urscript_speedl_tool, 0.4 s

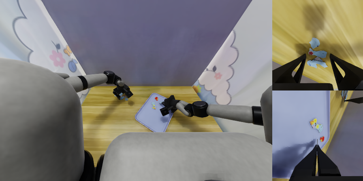R 196 522 373, -45 68 58, -42 -74 53, 1. L -116 540 456, 0 100 0, -69 -1 -73, 71. Base. Camera 560, 0 72 69, 100 1 0

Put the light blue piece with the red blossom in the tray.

speedl(in_tool([0.004, -0.012, 0.009, 0.00, 0.01, 0.00]), a=5) # right
rq_move(201) # right
speedl(in_tool([-0.002, -0.002, 0.022, 0.00, 0.00, 0.01]), a=5) # left
rq_move(65) # left
set_base([0.000, 0.000, 0.000])
